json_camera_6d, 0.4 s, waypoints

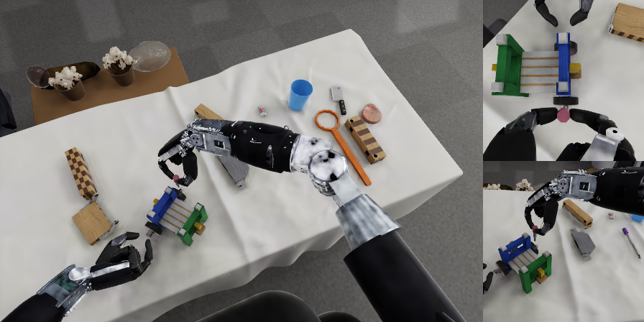R -155 44 728, -20 77 60, -87 -43 25, 13, tips 27 24 141, 16 59 139, 2 26 75, -14 30 76, -32 34 79. L -227 178 708, 42 -59 68, 89 43 -18, 21, tips -15 26 140, -5 71 136, 6 33 70, 22 35 69, 39 39 69. Camera 764, 1 -45 -89
{"right": {"position": [-0.155, 0.044, 0.728], "rotation": [-0.449, 0.475, -0.757, -0.870, -0.426, 0.248], "gripper": 0.013, "thumb": [0.027, 0.024, 0.141], "index": [0.016, 0.059, 0.139], "middle": [0.002, 0.026, 0.075], "ring": [-0.014, 0.030, 0.076], "little": [-0.032, 0.034, 0.079]}, "left": {"position": [-0.227, 0.178, 0.708], "rotation": [0.187, -0.681, -0.708, 0.887, 0.427, -0.177], "gripper": 0.021, "thumb": [-0.015, 0.026, 0.140], "index": [-0.005, 0.071, 0.136], "middle": [0.006, 0.033, 0.070], "ring": [0.022, 0.035, 0.069], "little": [0.039, 0.039, 0.069]}}

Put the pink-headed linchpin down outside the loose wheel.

{"right": {"position": [-0.155, 0.056, 0.741], "rotation": [-0.466, 0.543, -0.699, -0.867, -0.436, 0.240], "gripper": 0.000, "thumb": [0.027, 0.024, 0.142], "index": [0.016, 0.059, 0.139], "middle": [0.002, 0.026, 0.075], "ring": [-0.014, 0.030, 0.076], "little": [-0.032, 0.034, 0.079]}, "left": {"position": [-0.227, 0.178, 0.709], "rotation": [0.187, -0.680, -0.709, 0.887, 0.427, -0.176], "gripper": 0.026, "thumb": [-0.015, 0.027, 0.139], "index": [-0.005, 0.070, 0.136], "middle": [0.006, 0.033, 0.070], "ring": [0.022, 0.035, 0.069], "little": [0.039, 0.039, 0.069]}}
